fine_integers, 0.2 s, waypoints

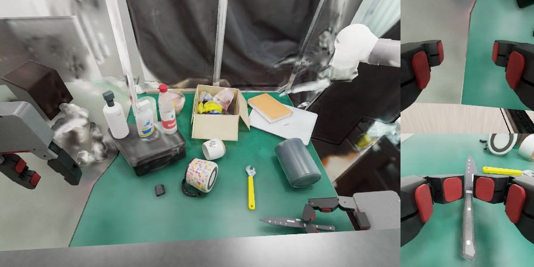R 325 -371 59, 15 89 -43, 99 -14 7, 2. L 452 437 220, -1 0 -100, 1 -100 0, 106. Base. Head -3 48. Camera 135 -5 764, 67 -4 -74, -5 -100 0
32495,-37130,5875,-16398,-14880,-10995,181,45193,43653,21950,-31378,-83,187,10600,0,0,0,-530,8370

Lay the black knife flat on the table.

29145,-38296,4509,-16294,-15286,-9687,0,45184,43648,21947,-31372,-79,180,10600,0,0,5,-505,8341
